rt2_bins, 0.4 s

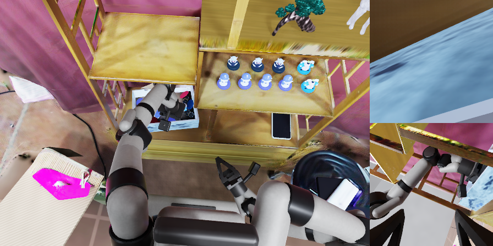R 263 -75 164, 73 62 31, 40 -2 -92, 58. L 493 115 14, -4 1 -100, 25 97 0, 42. Camera -28 40 1135, 41 1 -91, 6 -100 1

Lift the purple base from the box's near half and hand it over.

0 128 128 128 128 128 128 93 126 128 155 113 135 135 148
